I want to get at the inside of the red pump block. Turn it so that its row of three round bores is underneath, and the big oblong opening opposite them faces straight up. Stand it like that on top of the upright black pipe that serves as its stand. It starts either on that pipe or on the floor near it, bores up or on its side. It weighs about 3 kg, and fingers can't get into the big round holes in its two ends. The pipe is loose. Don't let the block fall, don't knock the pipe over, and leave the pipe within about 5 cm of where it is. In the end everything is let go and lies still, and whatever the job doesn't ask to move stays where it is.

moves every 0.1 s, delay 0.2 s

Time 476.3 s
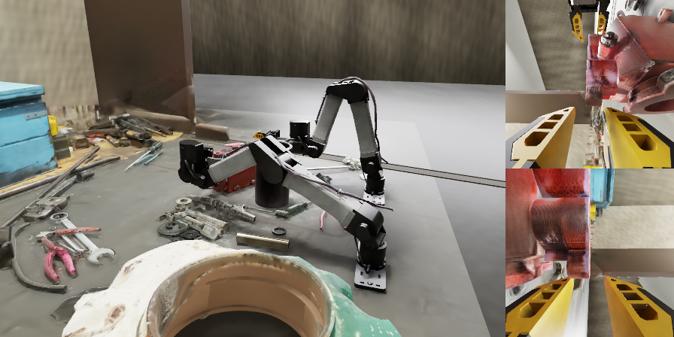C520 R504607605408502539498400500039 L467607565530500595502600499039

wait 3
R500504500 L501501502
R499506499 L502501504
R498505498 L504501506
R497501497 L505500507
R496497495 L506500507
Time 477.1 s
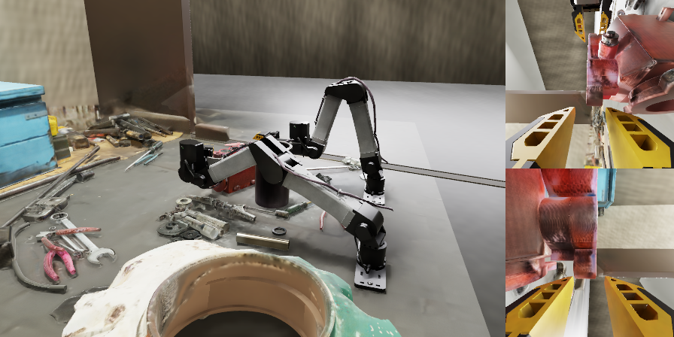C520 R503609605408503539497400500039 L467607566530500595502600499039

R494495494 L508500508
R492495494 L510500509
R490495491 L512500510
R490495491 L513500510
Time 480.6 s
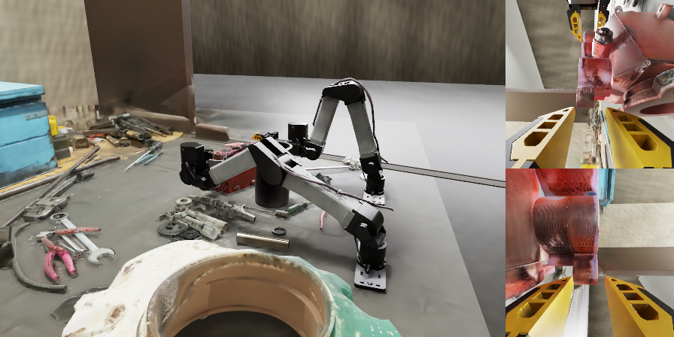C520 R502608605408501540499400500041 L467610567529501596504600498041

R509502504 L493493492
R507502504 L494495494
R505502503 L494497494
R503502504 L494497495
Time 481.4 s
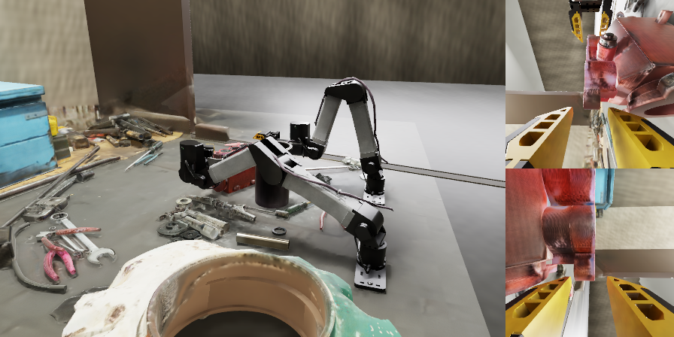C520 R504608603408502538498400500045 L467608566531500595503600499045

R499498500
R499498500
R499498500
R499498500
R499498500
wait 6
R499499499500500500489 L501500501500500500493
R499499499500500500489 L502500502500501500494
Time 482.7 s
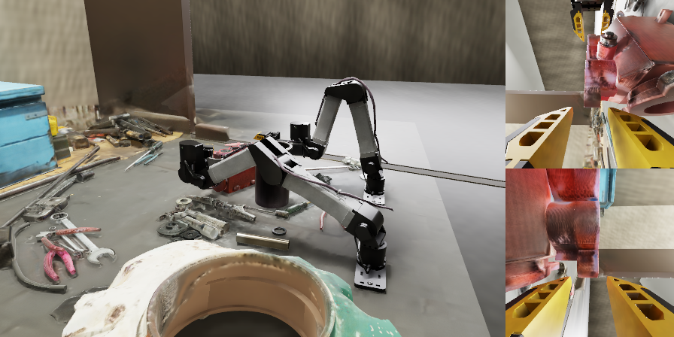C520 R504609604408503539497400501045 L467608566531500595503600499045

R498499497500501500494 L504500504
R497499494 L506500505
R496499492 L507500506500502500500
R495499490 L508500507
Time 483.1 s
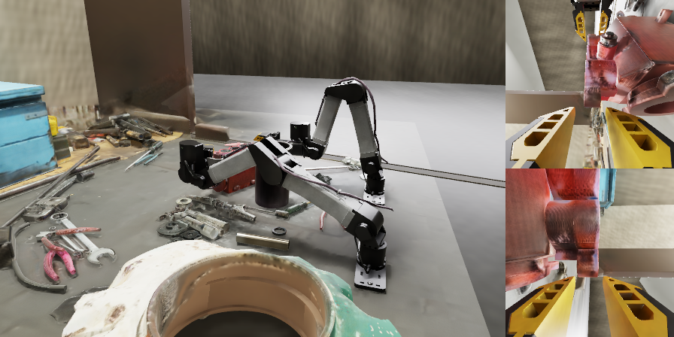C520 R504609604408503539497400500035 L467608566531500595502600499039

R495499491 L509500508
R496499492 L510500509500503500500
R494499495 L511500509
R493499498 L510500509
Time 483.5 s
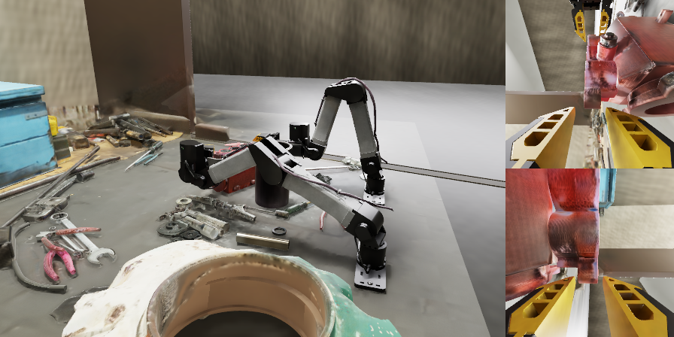C520 R503609602408503540497400500034 L468608567531500595502600499039

R490498500 L508500508
R488500501 L507500507
R489501500 L507500506
R491501499 L506500505
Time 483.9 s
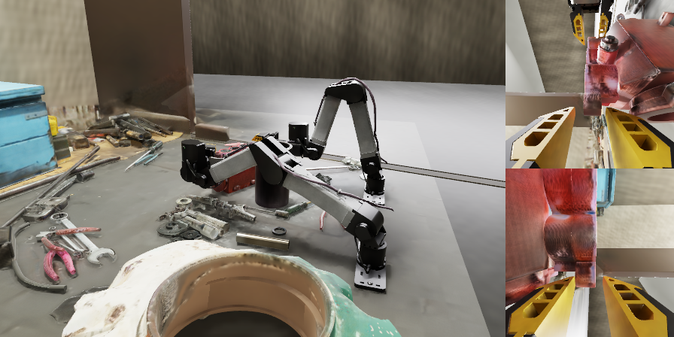C520 R502608602408502540497400500034 L469608568533500595502600499039

R493501499 L506501505
R494501499 L506501505
R493501499 L506501505
R495501498 L505500504
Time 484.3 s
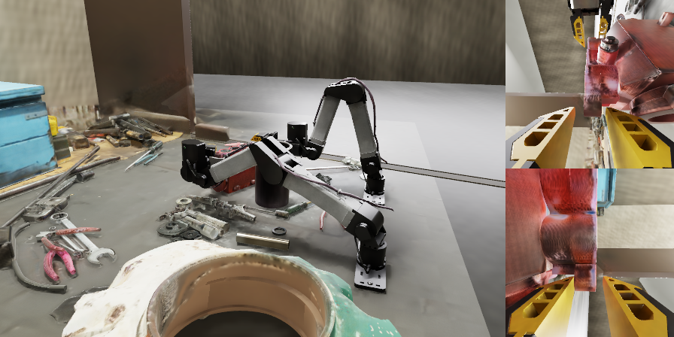C520 R501608602409502540497400500034 L469608568533500594502600499039

R497501498 L503501503
R499501498
R499501498
hold
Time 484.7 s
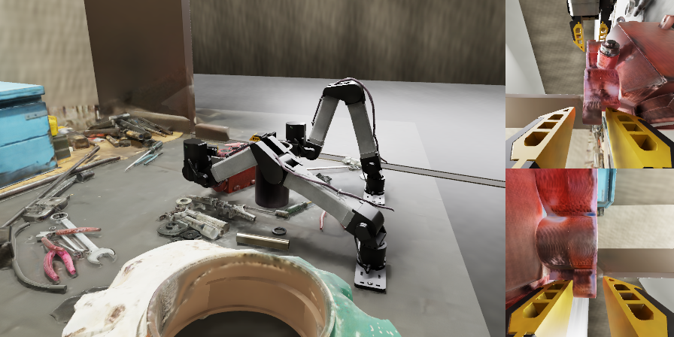C520 R500608602409502540498400500034 L471608569534500594502600499039

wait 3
R500501500500499500466 L500500499499500500462
R500501500500499500466 L500500499499500500461
R501496500500499502477 L499494500501500502477
R501496501500500501477 L499494500500500500477
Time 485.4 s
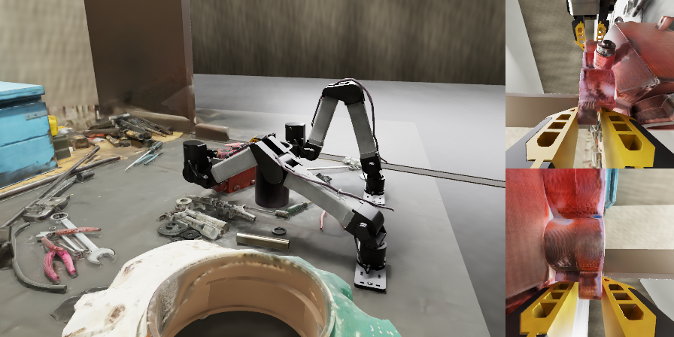C520 R500610602408504540496400501025 L471609569534501594503600498024

R501497501500500501477 L499495500500500499477
R501490500 L499488500
R501483500 L499481500
R501476501 L499474500
R501469500 L500466499
R502464499502499503490 L501462498
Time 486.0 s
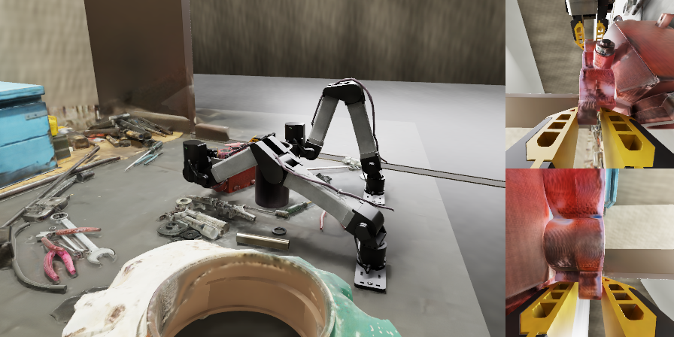C520 R500609602409505540495400502025 L471609570533501594502600498024

R502460499503499505490 L501458498502501502490
R501461499504499507490 L500459498503501502490
R500461500505499508490 L500460498503501503490
R500462500506499508490 L500460498504501503490
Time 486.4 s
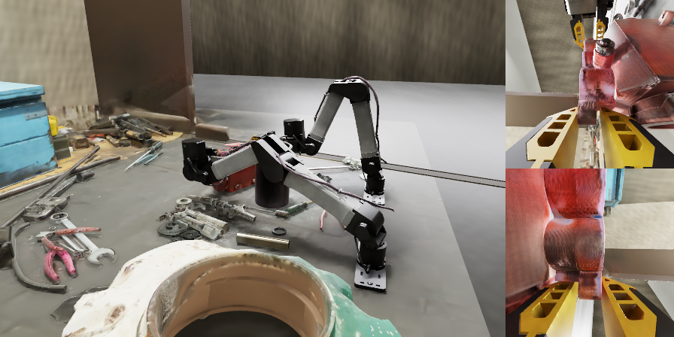C520 R500609602409511540490401505025 L471609570533503594505600495024

R500461500506499508490 L500460498504501504490
R500462500506499508490 L500460498504501503490
R500461500506499508490 L500460498504501503490
R500463500506499508490 L500461499504501504490
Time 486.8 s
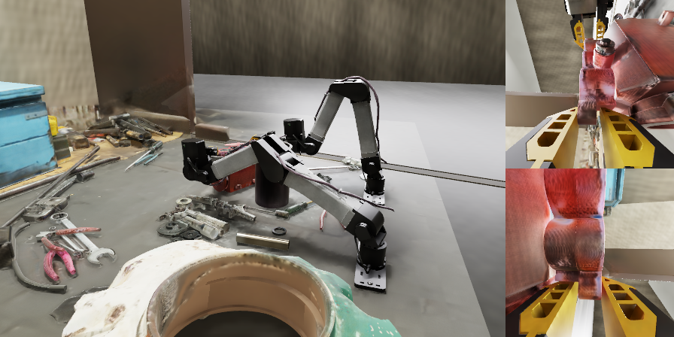C520 R500609602409511540490401506025 L471609570533503594506600495024

R499465499506499508490 L500462499504501505490
R499467499505499508490 L500463500505501507490
R498470499504499508490 L501464500505501508490
R498473500504499508490 L501467500505500507490
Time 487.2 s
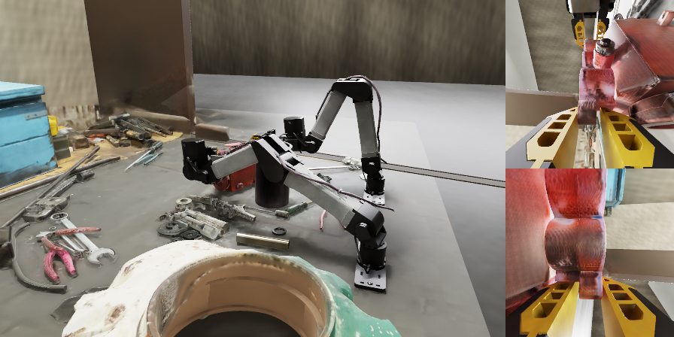C520 R500608602409512540489401505024 L471608570534503594510599494024

R498480500503499506490 L501475499504500506490
R497486499502499504490 L501481499502500504490
R497488499501499503490 L501483499502500504490
R497489499501499503490 L501484499502500504490
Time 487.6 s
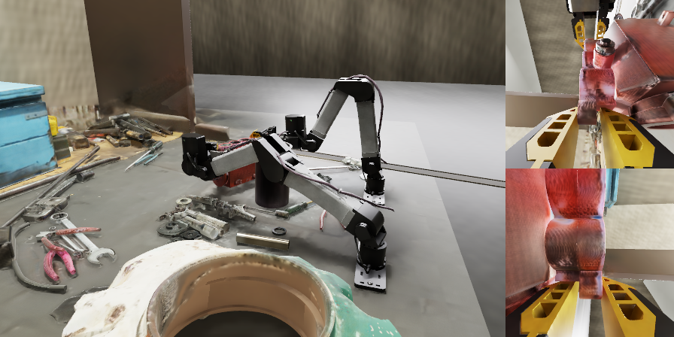C520 R500604602409508540493400503024 L471604570534501594507600496024

R497490500501499503490 L501486499502500503490
R497493500 L501489500502500503490
R497497500 L501494500
L501497500
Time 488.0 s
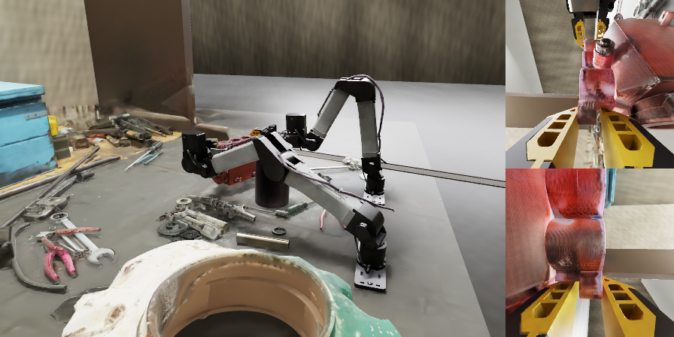C520 R500601602408505540495400501024 L471601570534501594504600497024

hold
hold
R495487501499497500490 L501485496500496500490
R490472501499492500490 L500470492500492500490
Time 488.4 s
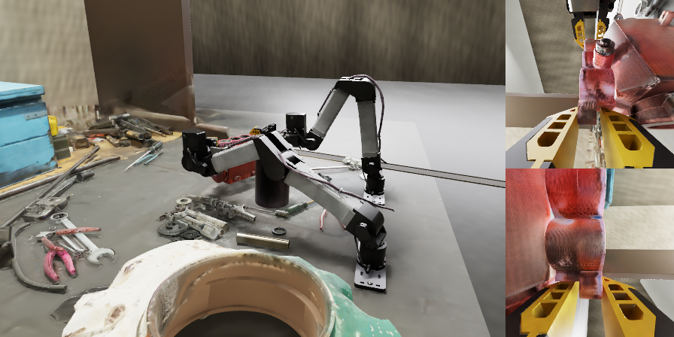C520 R500600602408504540496400501024 L471600570534501594504600498024

R483454498500487501490 L500451486500487501490
R479438494500484504490 L500433481501484504490
R476425490501481506490 L501418475502481507490
R483437490502486508490 L503430479503486509490
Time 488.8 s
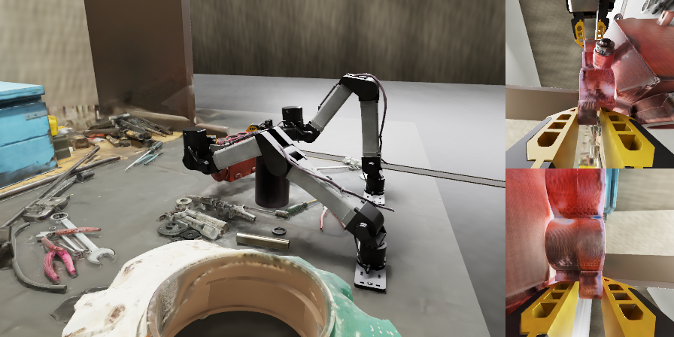C520 R496597603406511532489401504024 L469597569526502596510599495024

R484435488502485509490 L505429478503485509490
R483441486501483505490 L507438476502482505490
R480450484499480500490 L506450473500479500490
R481460482498478498490 L510460473499478498490
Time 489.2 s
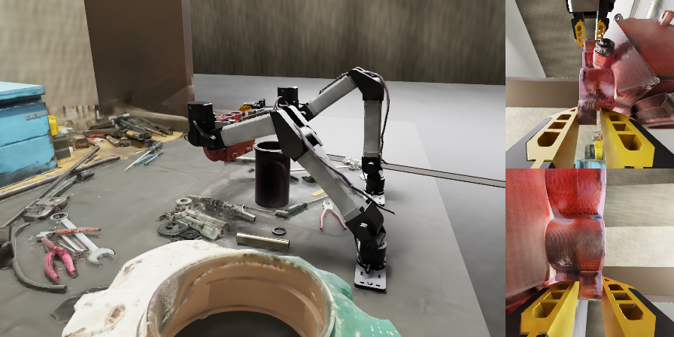C520 R488574600401503515497400500024 L468574562508501600503600498024

R482466481498477497490 L513466473499477497490
R484473478498475496490 L517472474499476497490
R484479477498474496490 L519479476499475497490
R488489477498474495490 L524489479499474496490
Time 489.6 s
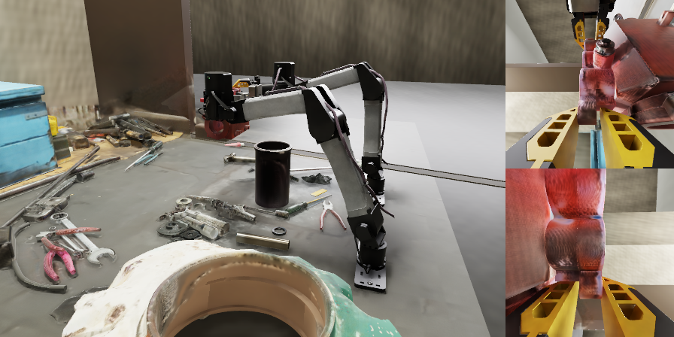C520 R484552593400500491500400499024 L473552551484501599501600499024

R491497477497474494490 L527496482498474495490
R495506479497476493490 L527506487498477495490
R497511481498479494490 L525511491499479495490
R497516486498482494490 L520517497499483495490
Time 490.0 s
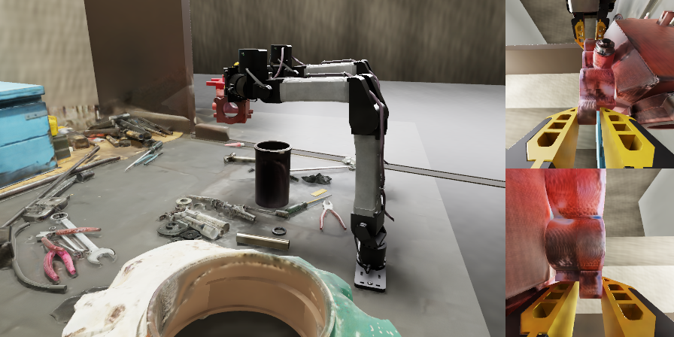C520 R484538583407498464502400500024 L485538539457501590499600499024

R499521487498483493490 L520521499498484495490
R500523487498483493490 L522525500498484495490
R501525487499484493490 L521526502499484495490
R504526487499484494490 L523528503498484496490
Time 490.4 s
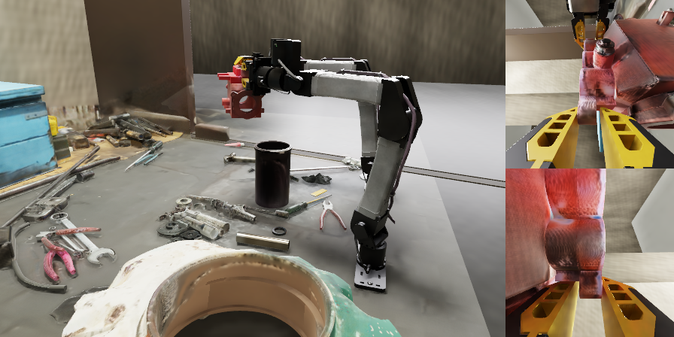C520 R488534575416498445502400501024 L498533533440500580499600499024

R506527488499485494490 L524530504498484496490
R506529489498486494490 L522530505498485496490
R508533489498487493490 L523534506497484496490
R508537490498488493490 L522537508497484496490
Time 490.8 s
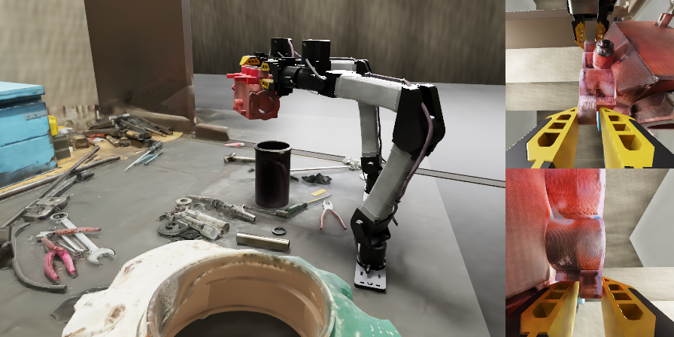C520 R493533568429498430502400501024 L512533528428500569499600499024

R507541491498490492490 L518540509497484496490
R503538496498494492490 L509538511496487496490
R500537499498496493490 L505537513496487497490
R499537500498497494490 L503537515496488498490
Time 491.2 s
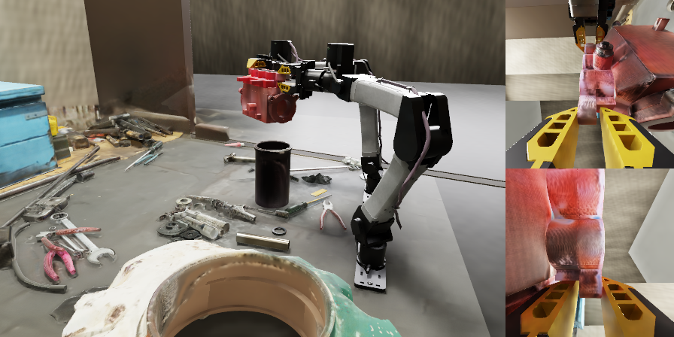C520 R499536562442498418502400501024 L523535526420500560499600499024

R498538501498498493490 L502539515496488498490
R496537501498499493490 L500537515496489498490
R495535502498500493490 L499535515496490498490
R495535502498500493490 L498534515495490498490
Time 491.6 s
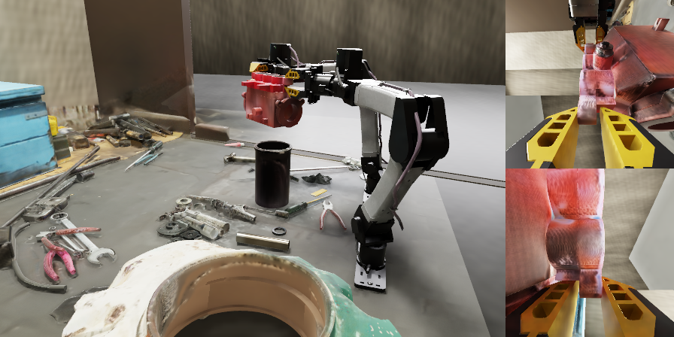C520 R501538560448498415502400501024 L528538526416499554499600500024

R495535502498500493490 L498534515495490498490
R495535502498500493490 L498535515495490498490
R495536502498500493490 L498535516495490498490
R494535503498501493490 L496534516495491498490
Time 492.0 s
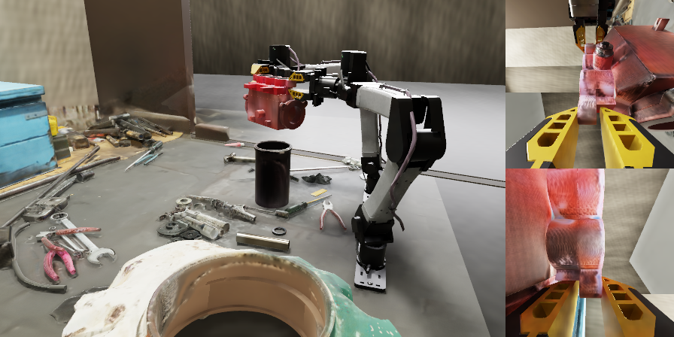C520 R503540559451499413502400500024 L531540525414499551499600500024

R493534504497502493490 L494532516495492498490
R492533505497502493490 L493531517495493498490
R492532505497502493490 L493530517495493498490
R492531506498502493490 L493529517495493498490
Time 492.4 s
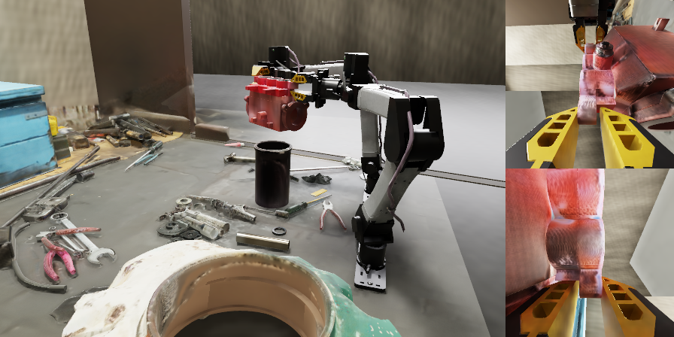C520 R503541558453499412502400500024 L532541525413499549499600500024

R492531506498502493490 L493529517496493498490
R492527506498503494490 L492527517495494499490
R492522505498503495490 L492523516495494499490
R492518503498502495490 L493518514495495500490
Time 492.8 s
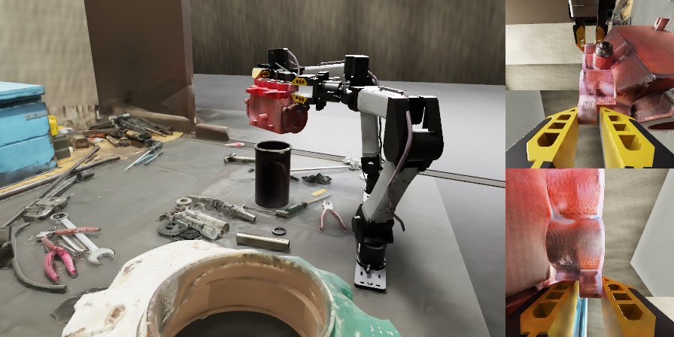C520 R503543559453499412501400500024 L532543526412500548500600500024

R493512502498502496490 L493513510495496500490
R494508500499501497490 L495510508495497501490
R495508499498500496490 L495509507495497501490
R496506499499500497490 L496508507495498501490
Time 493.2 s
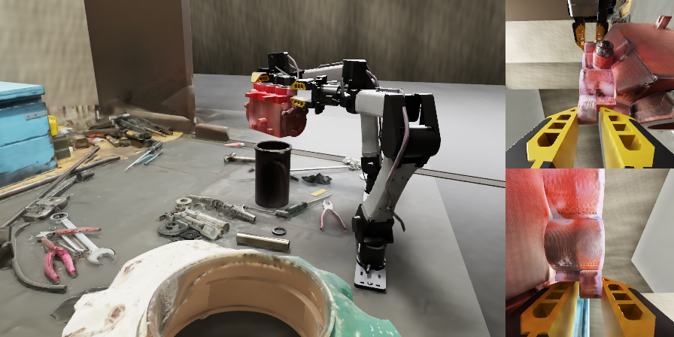C520 R503547561451499413500400501024 L531546528411501546501600500024

R496506498498499496490 L497507506495499501490
R497505497498499497490 L498506505495499501490
R498505497498498497490 L498506505495500501490
R498505497498498496490 L498506505495500501490
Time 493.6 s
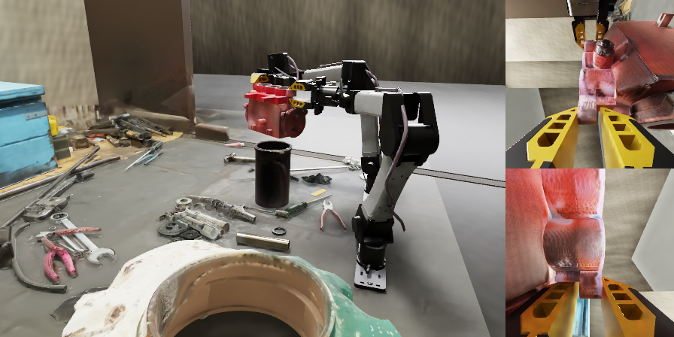C520 R502547561449499414500400501024 L531547528411501545501600500024

R498504497498498496490 L498505505496500501490
R498504497499498497490 L498505505496500501490
R498503497499498497490 L499505504496500501490
R499502496499498497490 L499504504496501501490
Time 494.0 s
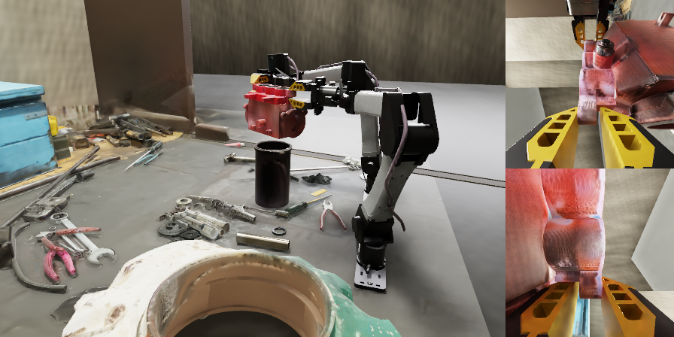C520 R502548561449499414500400501024 L531547528410501544501600500024

R499499495499497498490 L499502503495501501490
R499498495498497498490 L500500503495501502490
R499497495498497498490 L500499503496501502490
R500499495498497497490 L500500503495502502490
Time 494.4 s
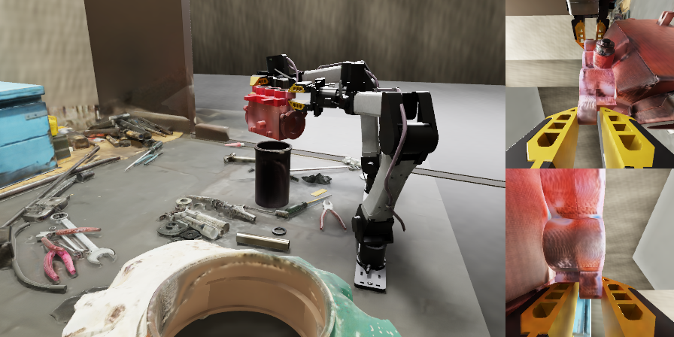C520 R502549562448500415499400501024 L531548529410502543502600500024

R500501496498497497490 L500502503496502501490
R500501496498497497490 L500502503496502501490
R500500496498497497490 L500501503496502501490
R500500497498497497490 L500501504496502501490
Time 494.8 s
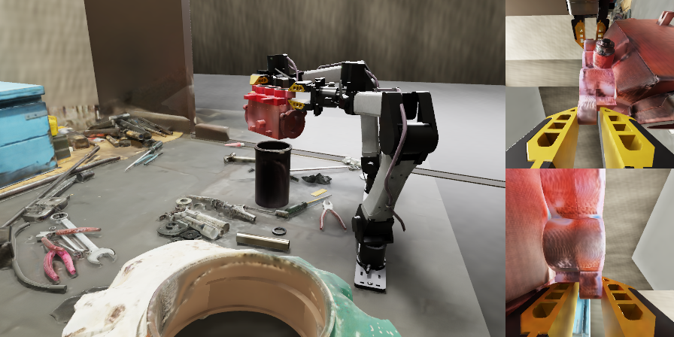C520 R502548561448500414500400501024 L530548528410501543501600500024

R501500497499498497490 L501501504496502501490
R502499498499498498490 L501500503497502501490
R502498498 L501499503497502501490
R502497498 L501499504497502502490
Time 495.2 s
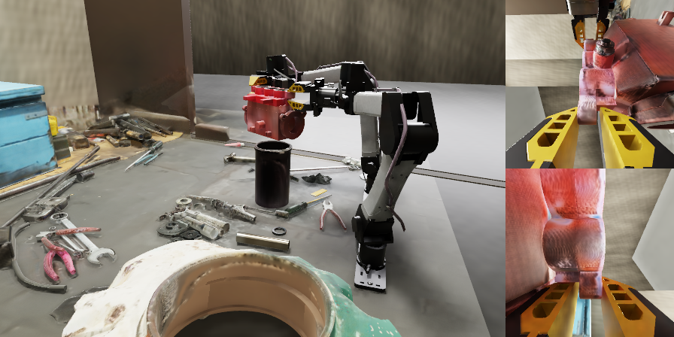C520 R501549561449500414499400501024 L530548528410502543502600500024

R502497498 L501499504497502502490
R503497499 L502499504497502501490
R503497498 L502499504497502501490
R503503499 L503505503497502501490
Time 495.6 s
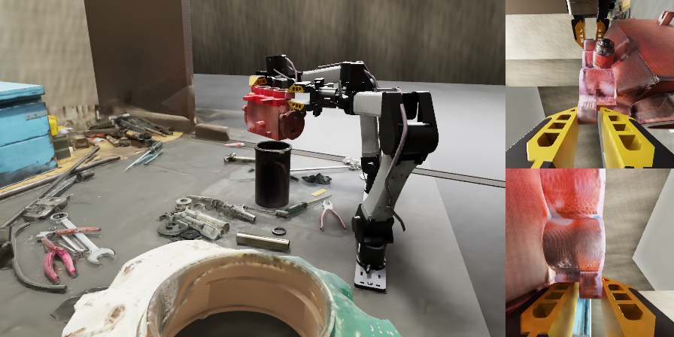C520 R501549561449500414499400501024 L530548528409502542502600500024

R503510499 L504511502497502501490
R503516499 L504517501497502501490
R503522499499498498490 L504524501497502501490
R503528499499498497490 L504529501497502500490
R504529498499498497490 L504530501496502500490
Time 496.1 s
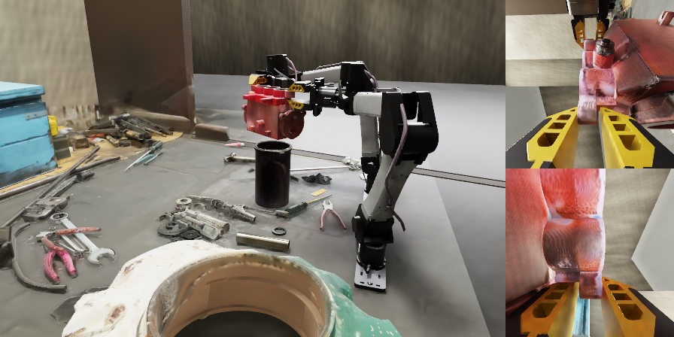C520 R501549561449499414500400501024 L530548528409500542500600500024

R504528498498498497490 L505529500496502499490
R504527498498498497490 L505528500496502499490
R504522498498498496490 L505523500497502500490
R504520498499498497490 L505522500497502500490
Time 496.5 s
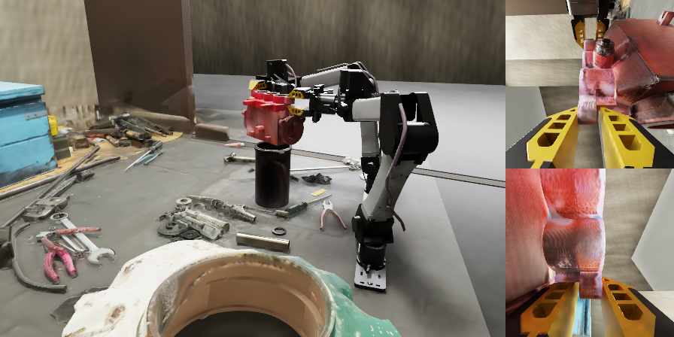C520 R501553561449499414500400501024 L530553528409500542500600500024

R504521498499498497490 L505523499497502500490
R504521498499498497490 L505523499497502499490
R504523498499498496490 L505524500496502499490
R504523498498498496490 L505525500497502499490
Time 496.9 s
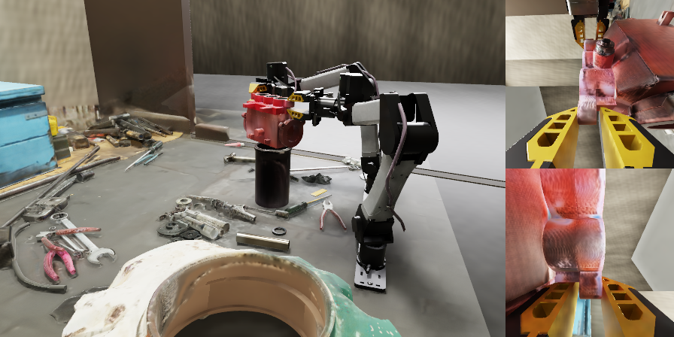C520 R501555561449499414501400500024 L530555528409500542500600500024

R504521498499498497490 L505523499496502499490
R504519498498498496490 L505520499496502499490
R504517498498498497490 L505518500497502499490
R504516498498498497490 L505518500497502500490
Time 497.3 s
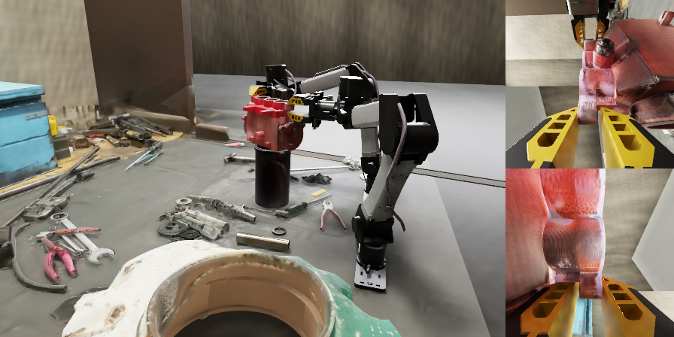C520 R501557561449500414501400500024 L530557528409500542500600500024

R504516498498498496490 L505518499497502499490
R504515498499498496490 L503516499497501499490
R504513498499498496490 L503514499497501499490
R504512498499498497490 L503513499497501499490
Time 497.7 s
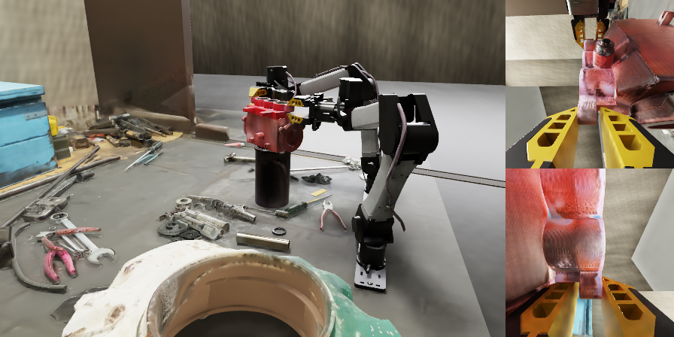C520 R501558561449499414501400500024 L530558528409500542500600500024

R503513499498498497490 L502513500496501499490
R503513499498498497490 L502513501496500499490
R503513499498498496490 L502512501497500499490
R502513499498498496490 L501512501497500499490
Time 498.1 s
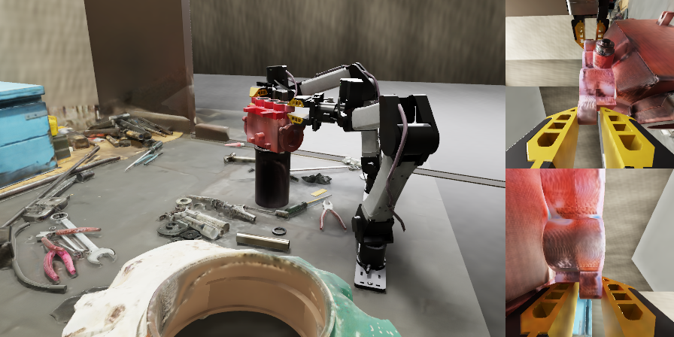C520 R501558561449499414501400500024 L530558528410499543500600501024

R502512500498498497490 L500512501497500499490
R501512500498498496490 L500512501497499499490
R501512500498498496490 L500512501497499499490
R501512500499498497490 L500512501497499499490
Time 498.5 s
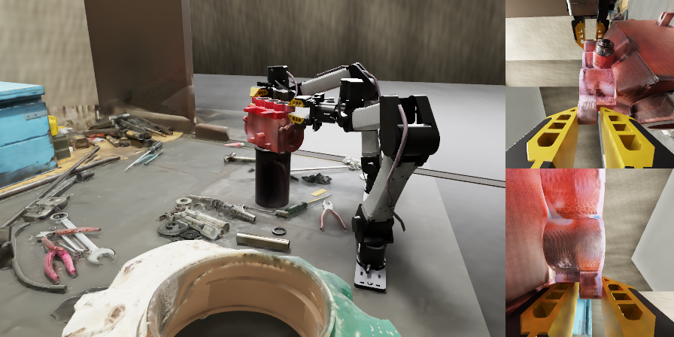C520 R502558560449499414501400500024 L531558528410499544499600501024

R501512500499498497490 L500512501497499499490
R501511500499498497490 L500512501497499499490
R500511500499498497490 L500511502497499499490
R500512500498498497490 L500511503497499499490
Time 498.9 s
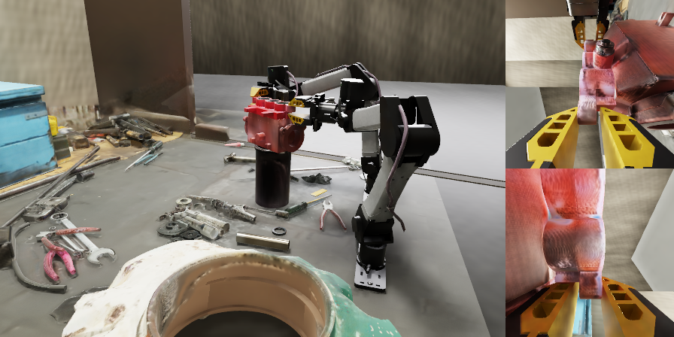C520 R502558560448499414501400500024 L531558527410499544499600501024

R500511500498498497490 L499511502497499499490
R500513500498498496490 L499510502497499499490
R500512500498498496490 L499510502497499499490
R500512500498498497490 L499510502497499499490
